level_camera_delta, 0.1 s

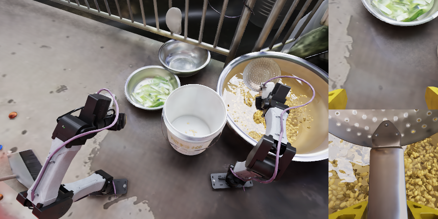R 494 780 516, 28 71 64, 96 -26 -13, 30. L -228 638 355, 8 78 62, 99 0 -13, 71. Camera 896, -2 85 52, 100 3 0

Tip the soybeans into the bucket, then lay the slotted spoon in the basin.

R522506522507506509470 L500500500500500500501
